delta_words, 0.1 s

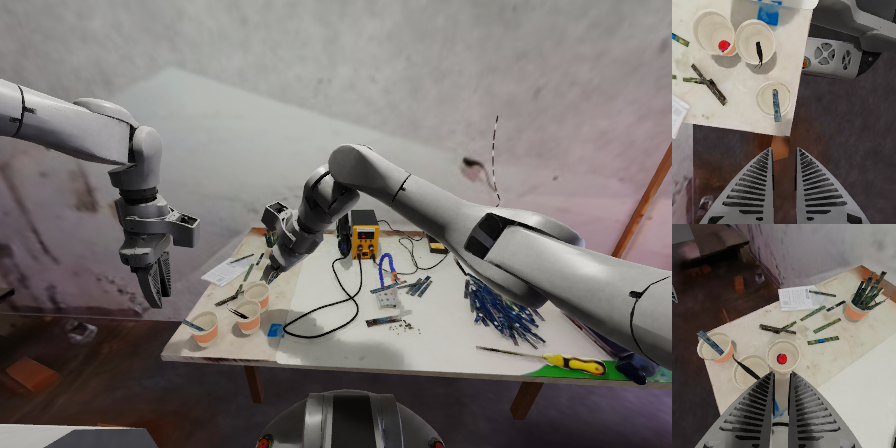R -172 435 566, -48 81 34, 57 0 82, 19. L -397 417 470, -14 99 -1, 9 0 -100, 29. Base. Camera 583, 0 45 89, 100 1 0

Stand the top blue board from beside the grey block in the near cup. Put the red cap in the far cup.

done
